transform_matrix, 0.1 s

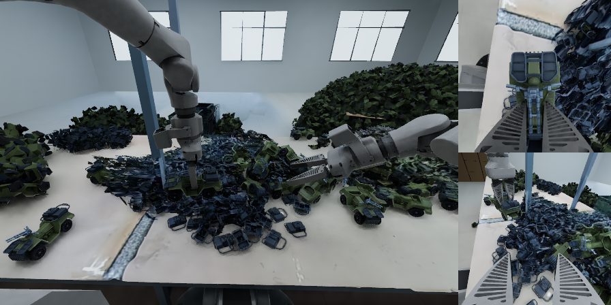R 280 -191 259, 36 75 -56, 92 -38 8, 85. L 280 145 222, 4 -1 -100, 98 18 4, 29. Base. Camera -241 26 605, 89 0 -46, 0 -100 0
right matrix: 0.156 0.921 0.357 0.280 0.543 -0.382 0.748 -0.191 0.825 0.077 -0.560 0.259; gripper: 0.085
left matrix: -0.179 0.983 0.038 0.280 0.984 0.180 -0.014 0.145 -0.020 0.035 -0.999 0.222; gripper: 0.029
base: 0.000 0.000 0.000

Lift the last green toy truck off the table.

right matrix: 0.198 0.900 0.387 0.285 0.515 -0.432 0.741 -0.211 0.834 0.053 -0.549 0.257; gripper: 0.086
left matrix: -0.255 0.967 0.017 0.279 0.967 0.255 -0.009 0.175 -0.013 0.015 -1.000 0.225; gripper: 0.000
